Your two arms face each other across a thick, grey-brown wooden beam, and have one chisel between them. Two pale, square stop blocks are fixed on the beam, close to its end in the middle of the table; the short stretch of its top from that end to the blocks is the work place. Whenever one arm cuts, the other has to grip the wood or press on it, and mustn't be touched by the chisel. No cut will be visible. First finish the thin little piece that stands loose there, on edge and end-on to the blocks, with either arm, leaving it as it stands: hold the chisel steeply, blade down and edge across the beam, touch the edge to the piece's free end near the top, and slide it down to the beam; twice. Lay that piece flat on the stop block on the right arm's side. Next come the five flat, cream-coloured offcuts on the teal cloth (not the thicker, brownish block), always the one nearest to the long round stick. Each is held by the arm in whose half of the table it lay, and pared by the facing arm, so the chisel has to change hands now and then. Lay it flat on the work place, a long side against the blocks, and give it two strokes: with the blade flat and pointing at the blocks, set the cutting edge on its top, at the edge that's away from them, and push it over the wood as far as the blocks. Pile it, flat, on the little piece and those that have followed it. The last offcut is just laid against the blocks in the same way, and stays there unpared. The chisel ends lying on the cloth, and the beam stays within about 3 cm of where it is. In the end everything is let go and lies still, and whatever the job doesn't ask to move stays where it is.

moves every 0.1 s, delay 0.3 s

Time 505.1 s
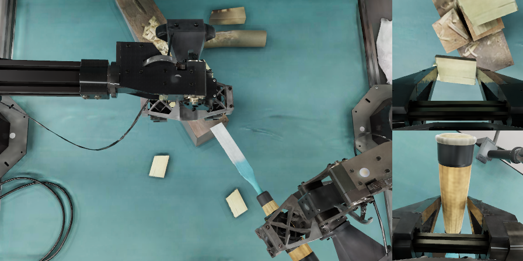C579 R541654235489594467415474453032 L497661290492599509599507508048

L515494504504480498490
L516497502504480497490
L516499501504481497490
L511497500503488497490
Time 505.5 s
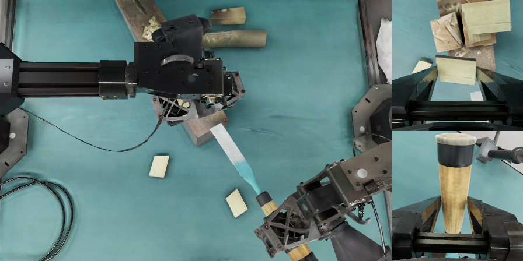C579 R541654235490594467415474453032 L501661291489599511593506535048

L507498499501494498490
L504499499501497498490
L504500500501498498490
L503501500
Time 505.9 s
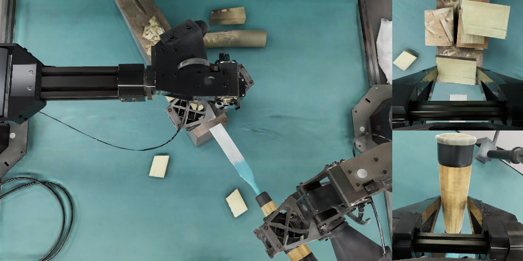C579 R541654235490594467415474453032 L505663292488598513584503554048

L502502501501498498490
L500503501
L500501501
L500498501
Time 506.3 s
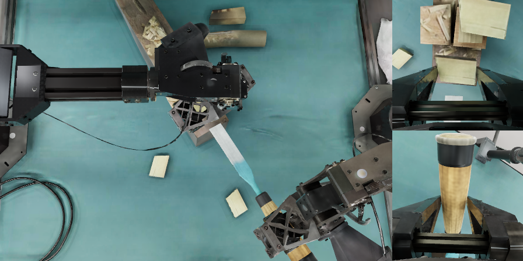C579 R541654235489594467415474453032 L507665292489599513583502556048

L499496501
L499495501
L499495501
L499495500
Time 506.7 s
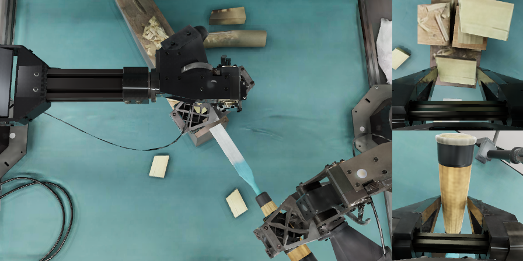C579 R541654235490594467415474453032 L507667292490599513582501557048

L500495500
L500496500
L500496500
L501496500
L501496500
L501496500
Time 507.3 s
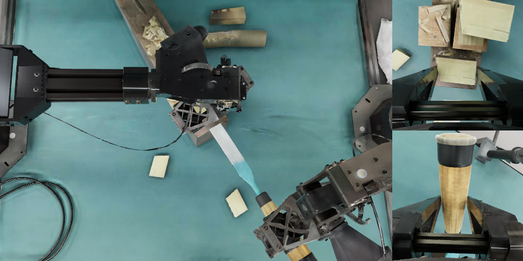C579 R541654235490594467415474453032 L506667292489598513582501557048

L501496500
L501496500
L501497500
L501498500
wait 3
L500507501499499499490
L500514501498498498490
L497520501
L495522500
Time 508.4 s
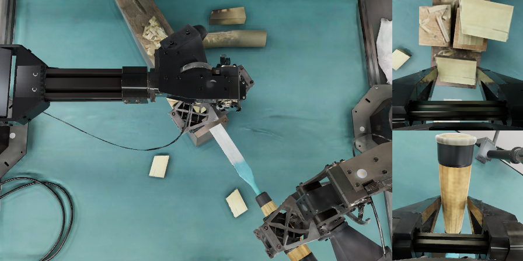C579 R541654235490594467415474453032 L507666292490599513582501557048

L494517499
L495513499
L495508501
L494508503
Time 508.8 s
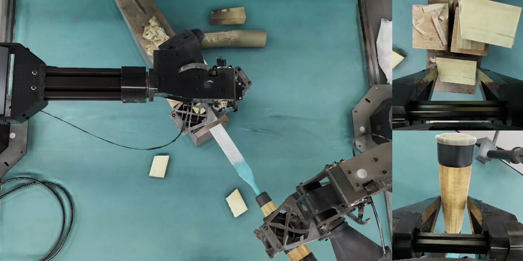C579 R541654235490594467415474453032 L507671293492599512581499559048

R496501508 L492508506
R492501514 L492508508
R492501516 L492508508
R492502515 L493508507
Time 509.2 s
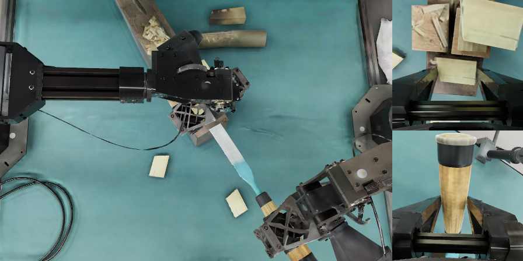C579 R541654235490594467416474453032 L507672293494599512581498558048

R495503511 L493507506
R495503510 L494507505
R496503509501501499490 L494508505
R497503507 L494508505
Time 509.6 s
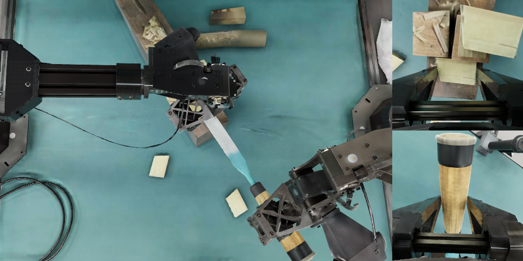C579 R538655239489594467416474453032 L506672294494599512581498559048

R498504505 L494508504
R497505505 L495508503
R497506505 L496508503
R498506504 L495508503
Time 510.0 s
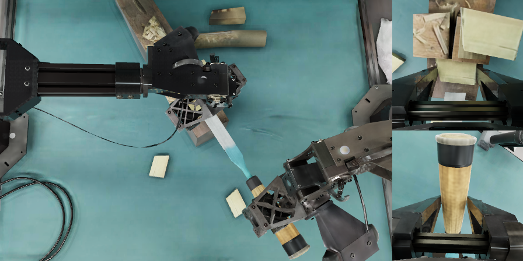C579 R537655242490594467415475453032 L505672294494599512581498559048

R500504502 L495508503
R501503502 L495508503
R501503502 L495508503
R502503501 L495508503
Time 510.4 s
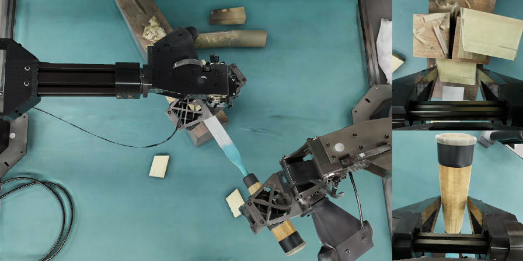C579 R536656243489594468415474453032 L505672294494599512581498559048

R502503501 L496507503
R502503501 L496507502
R502503501 L496507502
R501502501 L496507502
L496507502
L496507502
L496507502
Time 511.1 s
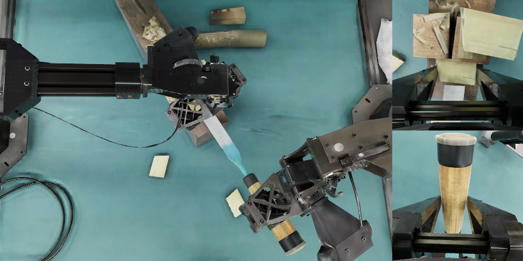C579 R536657243490594468415475453032 L505672294494599512581498559048

L496507502
R500502500 L496507502
R499505501 L496507502
R499507501 L496507502
R499507501 L496507502
R499505501 L496507502
R499503500 L496507502
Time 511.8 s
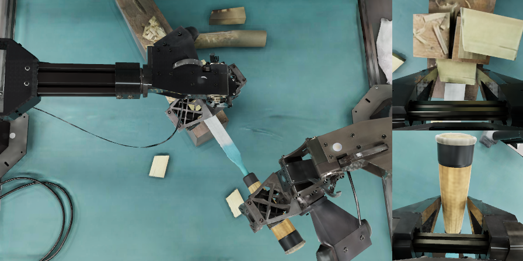C579 R536658243490594468415475453032 L505672294494599512581498559048

L496507502
L496507502
L496507502
L496507502
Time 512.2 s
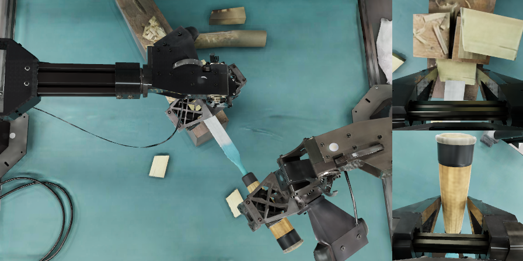C579 R536660243490594468415475453032 L505672294494599512581498559048

L496507502
L496507502
R499500503 L496507502
R498500505 L496507502
R497501506 L496507502
R496500506 L496507502
R496500506 L496507502
R496499505 L496507502
R495498505 L496507502
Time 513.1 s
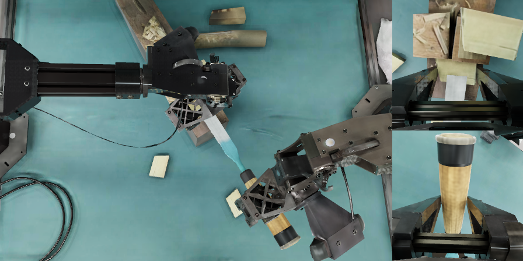C579 R535660245490594468415475454032 L505672294494599512581498559048

R495499505 L496507502
R495498505 L496507502
R494498505 L496507502
R493497506 L496507502
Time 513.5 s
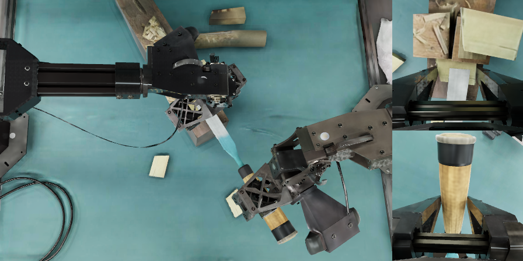C579 R534661247490594468415475453032 L505672294494599512581498559048

R493496505 L496507502
R494495502 L496507502
R495495501 L496507502
R496495501 L496507502
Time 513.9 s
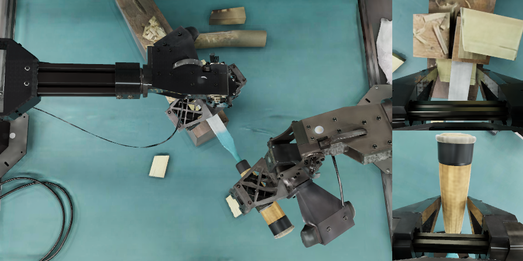C579 R533662250491594468415476453032 L505672294494599512581498559048

R496495501 L496507502
R496495501 L496507502
R496496500 L496507502
R496497501 L496507502
R497498501 L496507502
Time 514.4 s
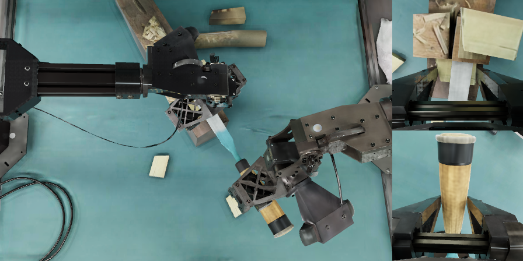C579 R533662250491594468415476453032 L505672294494599512581498559048

R498499501 L496507502
L496507502
L496507502
R501495496499500501490 L496507502
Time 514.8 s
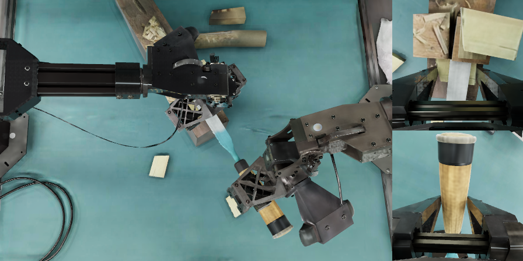C579 R532661249491594467415475453032 L505672294494599512581498559048

R502491492498500503490 L496507502
R505491489498500503490 L496507502
R506490486 L496507502
R509493485 L496507502
R511496484 L496507502
R512496485 L496507502
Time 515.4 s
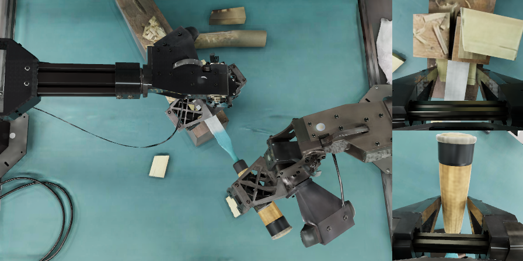C579 R531659249488594467415473454032 L505672294494599512581498559048

R510497488 L496507502
R511500489 L496507502
R511503489 L496507502
R511503490 L496507502
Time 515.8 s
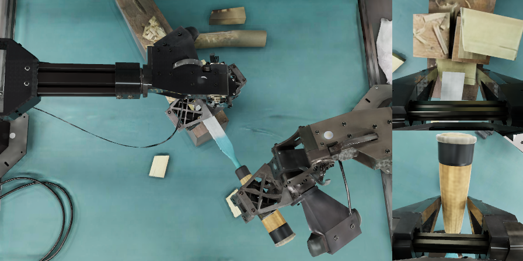C579 R532658246487593467416472454032 L505672294494599512581498559048

R510502491 L496507502
R510501493 L496507502
R509501494 L496507502
R509501494 L496507502
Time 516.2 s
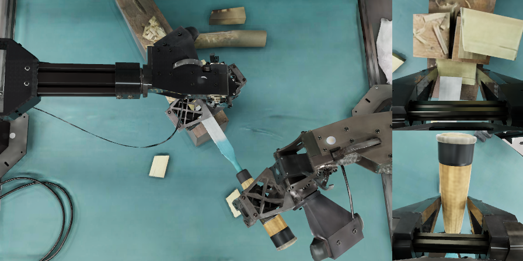C579 R533658245486593467416471454032 L505672294494599512581498559048

R509500494 L496507502
R507500495 L496507502
R505500497 L496507502
R503500499 L496507502
L496507502
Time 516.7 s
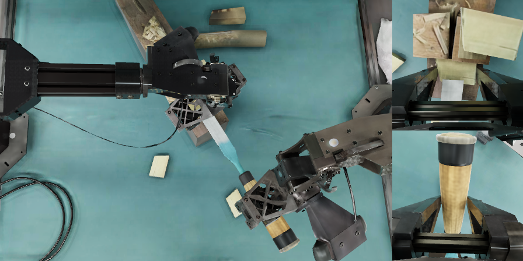C579 R534658244487593466416471454032 L505672294494599512581498559048

L496507502
L496507502
L496507502
R500503500 L496507502
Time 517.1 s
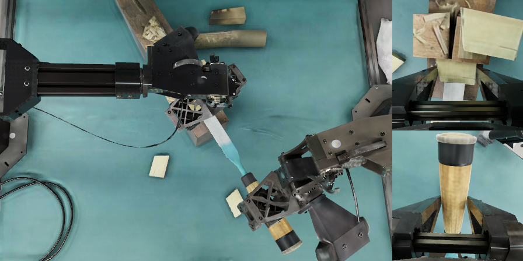C579 R535658243488593466416472454032 L505672294494599512581498559048

R500505499 L496507502
R501508499 L496507502
R501509498 L496507502
R500507499 L496507502
R499504500 L496507502
R498504502 L496507502
R497504505 L497506502
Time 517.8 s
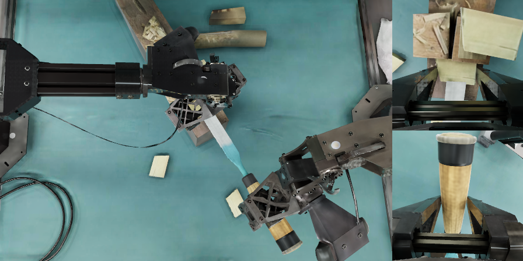C579 R536660243487593466416471454032 L505672294494599512581498559048

R495504507 L497506502
R494505509 L496507502
R494505509 L496507502
R494505509 L496507502
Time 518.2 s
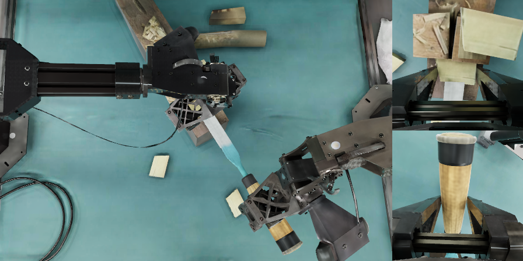C579 R535660243487593465416471454032 L505672294494599512581498559048

R493505509 L496507502
R494504507 L497506502
R493504509 L496506502
R492503509 L496507502
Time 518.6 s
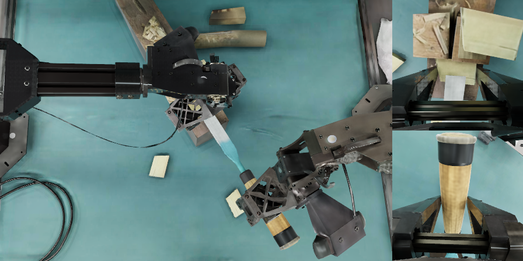C579 R535660245487593465416471454032 L505672294494599512581498559048

R492503508 L497506502
R491503508 L497506502
R491502509 L496507502
R491502508 L496507502
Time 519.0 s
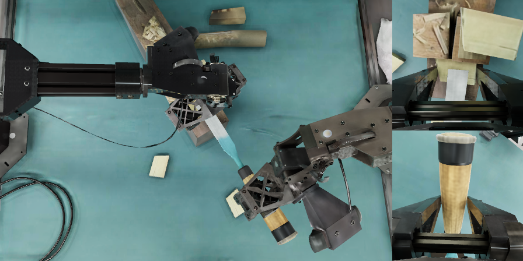C579 R534661247488593466416472454032 L505672294494599512581498559048

R492502506 L496506502
R494501503 L496507502
R494501503 L497506502
R494501503 L497506502
